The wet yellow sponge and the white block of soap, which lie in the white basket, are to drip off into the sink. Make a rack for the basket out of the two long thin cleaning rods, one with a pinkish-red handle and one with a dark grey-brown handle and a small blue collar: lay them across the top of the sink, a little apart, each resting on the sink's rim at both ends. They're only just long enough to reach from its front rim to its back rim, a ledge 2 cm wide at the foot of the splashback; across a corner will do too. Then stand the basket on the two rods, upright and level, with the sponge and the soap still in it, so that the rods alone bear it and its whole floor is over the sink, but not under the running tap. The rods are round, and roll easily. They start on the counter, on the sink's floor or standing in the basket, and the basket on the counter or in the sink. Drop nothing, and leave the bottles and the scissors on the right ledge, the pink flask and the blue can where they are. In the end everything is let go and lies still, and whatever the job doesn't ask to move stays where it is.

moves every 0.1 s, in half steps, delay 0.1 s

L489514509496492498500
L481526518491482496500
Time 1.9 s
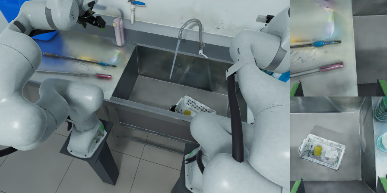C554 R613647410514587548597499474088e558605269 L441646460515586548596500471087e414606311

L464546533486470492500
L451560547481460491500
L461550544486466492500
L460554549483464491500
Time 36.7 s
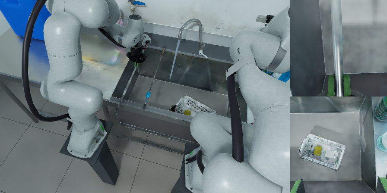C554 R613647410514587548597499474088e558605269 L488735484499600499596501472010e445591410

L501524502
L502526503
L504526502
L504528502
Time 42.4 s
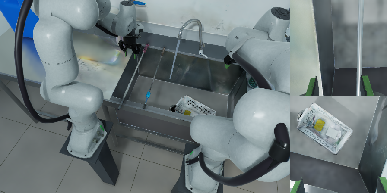C554 R612677423500597524600499505088e574584298 L476715487500600501596501472054e438583396

R508570542484478500460 L439440480505500497500
R508574544482478501460 L437440479505502497500
R505582548481474504460 L428436477507502496500
R504566542486480504471 L443446478505502497500
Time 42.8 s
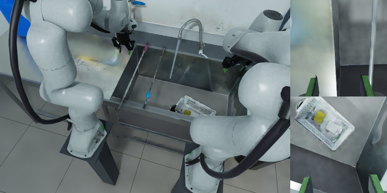C554 R613687428498599515599499516056e578580312 L467708486500600503596500472054e435581388

R503572545487480505486 L438444478507500496500
R501576546487480505495 L437442477507500496500
R500586547486478508500 L428438477509500495500
R500568539490482506500 L443448478507500496500
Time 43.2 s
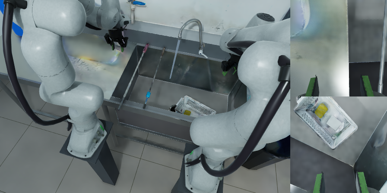C554 R612697433495600508597503525042e581579326 L457701485501600505596500472054e431579380

R501574541490482506500 L440446477507500496500
R501578541491480505500 L439446476507500496500
R500588544491478508500 L430440476509502495500
R503572536491484505500 L444452480509500495500
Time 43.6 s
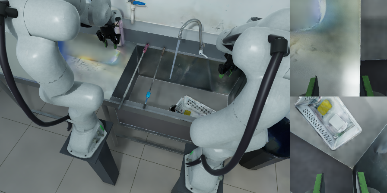C554 R612708437492600503594507534042e582580341 L448694484502600508596500472054e429578372

R503578536491484505500 L442448476510500497500
R501582537493482504500 L439448476510500497500
R499590538494478506500 L431442473510502497500
R499572531496484505500 L443452478510502497500
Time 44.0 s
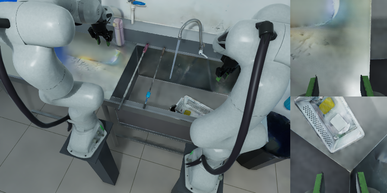C554 R612719441490599498590510542042e582583354 L439687482504599511596500472054e427579365

R498578532496484505500 L439450476510500497500
R496584533496482505500 L436448475511500498500
R494592534496480505500 L429444475511502498500
R497576527498484504500 L443454478509502499500
